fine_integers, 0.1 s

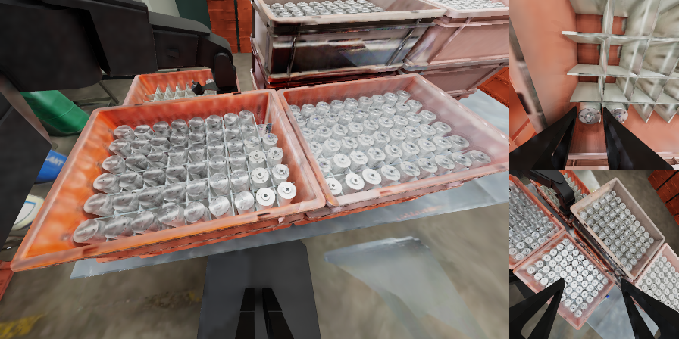R 532 -253 527, 45 33 -83, 81 -55 22, 84. L 674 112 96, 3 0 -100, 98 18 3, 39. Base. Camera 218 25 444, 50 0 -87, 0 -100 0
53171,-25299,52720,-25560,-14609,-8916,8357,67400,11213,9564,19968,24029,302,3905,0,0,0

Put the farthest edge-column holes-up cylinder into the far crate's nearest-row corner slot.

53170,-25310,52708,-25569,-14593,-8892,8448,67126,11263,10825,20005,24321,190,3892,-13,-6,0
